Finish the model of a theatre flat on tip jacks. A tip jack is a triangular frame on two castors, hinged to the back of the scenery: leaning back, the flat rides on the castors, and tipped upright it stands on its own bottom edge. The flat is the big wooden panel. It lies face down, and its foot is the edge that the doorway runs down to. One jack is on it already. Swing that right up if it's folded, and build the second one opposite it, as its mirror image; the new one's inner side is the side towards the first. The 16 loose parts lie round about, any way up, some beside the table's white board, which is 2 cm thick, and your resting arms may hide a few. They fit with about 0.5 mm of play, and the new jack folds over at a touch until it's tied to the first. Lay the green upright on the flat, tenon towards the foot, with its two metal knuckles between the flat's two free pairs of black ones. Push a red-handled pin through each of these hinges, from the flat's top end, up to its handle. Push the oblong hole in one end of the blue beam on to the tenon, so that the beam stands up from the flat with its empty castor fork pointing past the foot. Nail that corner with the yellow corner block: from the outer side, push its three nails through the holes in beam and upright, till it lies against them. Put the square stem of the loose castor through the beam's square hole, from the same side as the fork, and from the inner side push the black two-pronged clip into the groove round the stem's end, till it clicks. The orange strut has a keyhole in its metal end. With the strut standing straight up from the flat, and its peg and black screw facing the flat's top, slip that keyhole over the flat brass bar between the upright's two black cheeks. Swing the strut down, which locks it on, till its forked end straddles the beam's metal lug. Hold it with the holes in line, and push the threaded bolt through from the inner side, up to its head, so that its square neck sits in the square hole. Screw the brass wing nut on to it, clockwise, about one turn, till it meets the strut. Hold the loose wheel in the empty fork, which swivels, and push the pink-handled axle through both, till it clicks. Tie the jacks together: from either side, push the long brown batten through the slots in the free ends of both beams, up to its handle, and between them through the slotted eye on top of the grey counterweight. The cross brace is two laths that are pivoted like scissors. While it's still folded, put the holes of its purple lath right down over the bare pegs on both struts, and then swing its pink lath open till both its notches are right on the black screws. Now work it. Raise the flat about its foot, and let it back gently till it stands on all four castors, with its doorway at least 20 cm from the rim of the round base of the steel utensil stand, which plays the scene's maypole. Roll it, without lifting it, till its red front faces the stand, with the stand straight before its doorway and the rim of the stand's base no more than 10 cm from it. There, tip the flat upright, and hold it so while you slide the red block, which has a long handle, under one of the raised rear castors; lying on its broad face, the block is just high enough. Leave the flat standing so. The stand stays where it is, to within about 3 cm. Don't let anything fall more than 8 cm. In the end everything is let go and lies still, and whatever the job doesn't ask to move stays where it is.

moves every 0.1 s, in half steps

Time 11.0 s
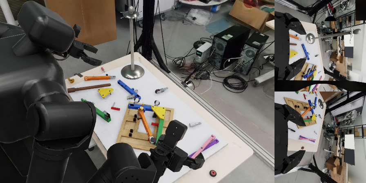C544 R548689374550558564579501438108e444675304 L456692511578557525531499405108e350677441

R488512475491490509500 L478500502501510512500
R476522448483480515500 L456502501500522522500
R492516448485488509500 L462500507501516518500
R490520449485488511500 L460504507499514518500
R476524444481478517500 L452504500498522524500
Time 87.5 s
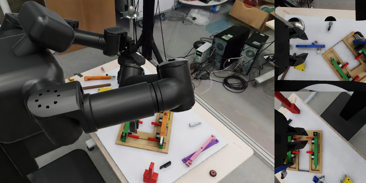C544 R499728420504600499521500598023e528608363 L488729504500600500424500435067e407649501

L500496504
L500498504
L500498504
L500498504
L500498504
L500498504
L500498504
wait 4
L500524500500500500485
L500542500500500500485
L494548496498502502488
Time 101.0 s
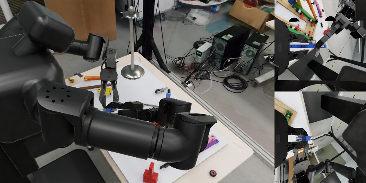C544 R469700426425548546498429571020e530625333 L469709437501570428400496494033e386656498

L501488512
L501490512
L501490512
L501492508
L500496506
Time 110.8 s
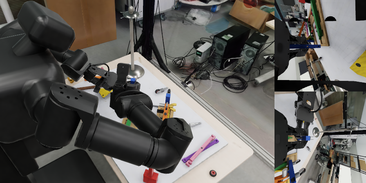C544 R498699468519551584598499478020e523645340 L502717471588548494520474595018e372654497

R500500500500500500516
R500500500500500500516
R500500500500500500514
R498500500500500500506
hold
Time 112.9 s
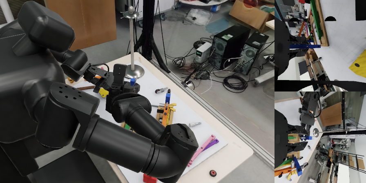C544 R495691458519550585598500478034e525642331 L502718471588548494520474595018e372654497

R500506496
R498504498
R498504498
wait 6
R497528484490500503511
R494554468480500504511
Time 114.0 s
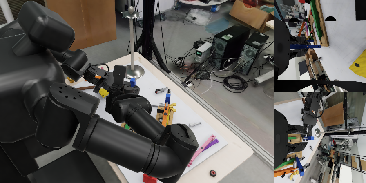C544 R494696456518555582598500479040e525641331 L502718471588548494520474595018e372654497

R495558464478500504508
R497558464478500504500 L499512490
R497560462476502504500 L496524480
R497558464476502504500 L494532472
R494556468478500506500e492516501 L493524483
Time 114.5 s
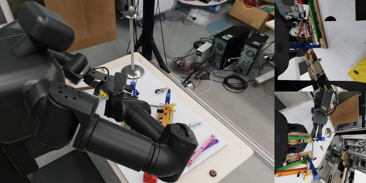C544 R492710447516570570598500479044e525642332 L502721468588548494520474594018e372656496

R495560466478500506500e490520501 L495510492
R496554470480502506500 L498504498
R498554472480502504500 L498504496
R498558470478500506500 L498504496
R496558468478500506500 L498504498
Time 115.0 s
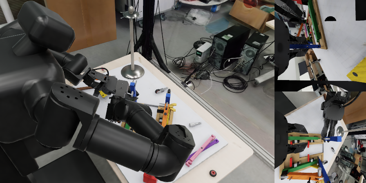C544 R490726437511584553598500479044e523645334 L501721468588548494520474594018e372656495

R499534482488500501500 L498504498
R502528504e490518507 L498504496
R503534512 L498504496
R505530516498502502500 L498504496
R507522515 L498504496
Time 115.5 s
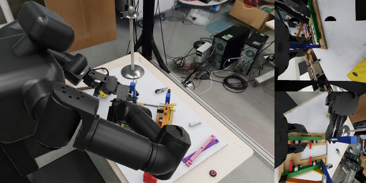C544 R490734438510587549598500480044e522648337 L501722468588548494520474594018e372656495

R507516514 L498504496
R505512510
R503510508
R503512508
R503512508
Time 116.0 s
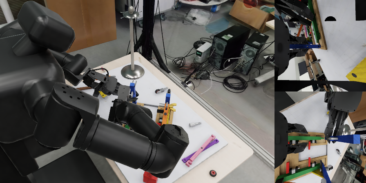C544 R491737440511586549598500479044e521650339 L501722467588548494520474594018e372656495

R502514506
R500512504
R500508502500502500460
R500504500500500500460
R500504500500500500465
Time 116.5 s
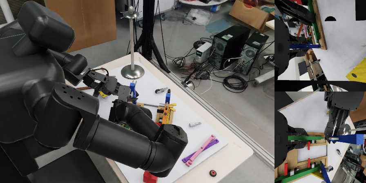C544 R491739441511586549598500479020e520650340 L501722467588548494520474595018e372656495

R500504500500500500480
R502504500500500500480
R502502500500500500480
R500502500
R500504498
R502502500
R502502500
R500502498
R500502498
R502502500
R502504500
R500504498
R500502498
R502502500
R502504500
R500502498
R502502498 L500500496
R502504500 L497500490
R500502500 L495502486
R502502498 L495502486
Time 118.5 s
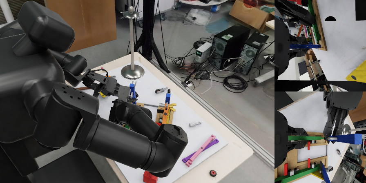C544 R491739441511586549598500479020e520650340 L501722466588548494520474595018e372657495

R502502498 L497500492
R500502500 L500498496
R500502500
R502502498
R502502498
R500502500
R500502500
R502502498
R502502498
R500502500
R500502500
R502502498
R502502498
R500502500 L500502496
R500504500 L499502490502502500490
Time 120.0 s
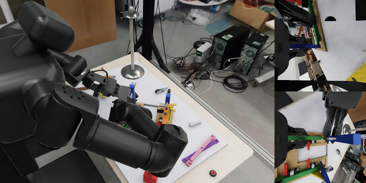C544 R491739441511586549598500479020e520650340 L500722465588548494520474595018e372657495

R502502498 L497504486
R502502498 L497504486
R500502500 L497504486
R500502500 L497506482
R502502498 L494506478
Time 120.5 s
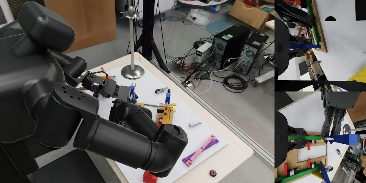C544 R491739441511586549598500479020e520650340 L500723464588548495520472594018e372658494

R500502500 L494508472
R500502500 L494506476
L495504486
L495504486
L497504486
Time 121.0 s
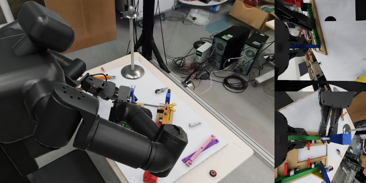C544 R491739441511586549598500479020e520650340 L499724461588548495520473594018e372659493

L497502488
L497502490
L498502494
L500500496
L500500496
L498500496
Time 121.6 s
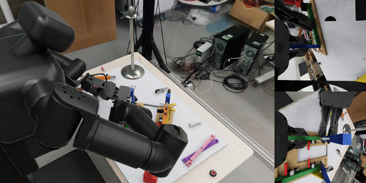C544 R491739441511586549598500479020e520650340 L499724461588548495521473594018e372659493

L498500496
L500500496
L500500496
L500502496
L500502494
L500500496
L500500496
L500500496
L500500496
L500500496
L500500496
L498500494498498500490
L495500492496496502490
L495500492
L495500492
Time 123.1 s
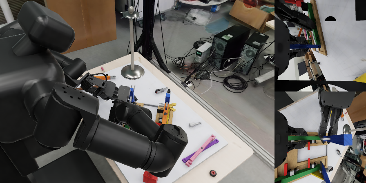C544 R491739441510586549598500479020e520650340 L499724461587549496519474595018e372659493

R502502498 L497500492
R502502498 L497500492
R502502498 L497500492
R502502498 L497500492
R502502498 L497500492
R502502498 L497500492
R504502498 L497500492
R504502498 L497500492
R502502498 L497502492
R502502498 L497500492
R502502498 L497500492
R504502498 L497502490
R504502498 L497502486
R502502498 L497502484
R502502498 L495502484
R504502498 L495502486
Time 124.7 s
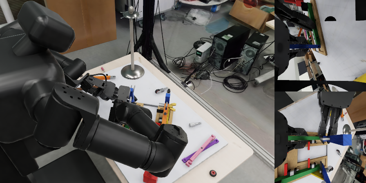C544 R491739441510586549598500479020e520650340 L499724461587549496518474595018e372660493

R504502498 L497504486
R504502498 L497502490
R504502498 L497500492
R504502498 L497500492
R504502498 L497500492
R504502498 L497502492
R504502498 L499502492
R504502498 L499500492
R504502498 L497500492
R504502498 L497502492
R504502498 L499502492
R504502498 L499500492
R504502498 L499500492
R504502498 L499502492
R504502498 L497502492
R504502498 L497500492
R504502498 L499500492498502500515
R504502498 L499502492498502500515
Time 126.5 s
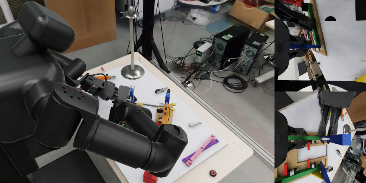C544 R491739441510586549598500479020e520650340 L499723460587549495519475595023e372659493

R504502498 L499500492498502500513
R504502498 L498502500500500500505
R504502498 L498502504
R504502498 L498504506
R504502498 L498504506
R504502498 L498504506
R504502498 L498504506
R504502498 L498504506
R504502498 L498504506
R504502498 L498504504
